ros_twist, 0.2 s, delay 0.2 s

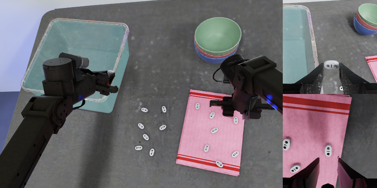R 346 -153 48, -1 0 -100, -9 -100 0, 25. L 408 214 201, 71 -41 -57, -37 -91 19, 21. Camera 2 -7 844, 47 17 -87, 7 -99 -15

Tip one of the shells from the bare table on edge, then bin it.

right_twist: {linear: {x: 0.000, y: 0.000, z: 0.000}, angular: {x: 0.00, y: 0.00, z: 0.00}}
right_gripper: {position: 0.026}
left_twist: {linear: {x: 0.118, y: 0.210, z: -0.182}, angular: {x: 0.46, y: 0.70, z: 0.26}}
left_gripper: {position: 0.007}
